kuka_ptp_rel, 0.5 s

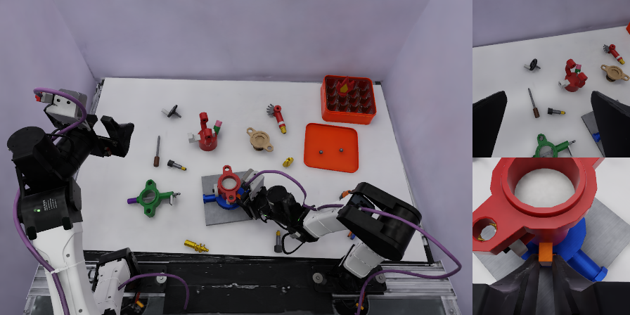R joints 52 93 21 48 -1 1, 227 -6 49, 55 73 -41, 80 -60 -1, 12. L joints 18 46 69 -31 35 0, 260 287 401, 95 -29 -12, -28 -96 8, 87. Camera -166 15 965, 51 0 -86, 0 -100 0

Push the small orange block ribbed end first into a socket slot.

R: PTP_REL {A1 -0.15, A2 -1.61, A3 -1.67, A4 -0.37, A5 0.00, A6 -0.26}
R: GRIP(0.0)
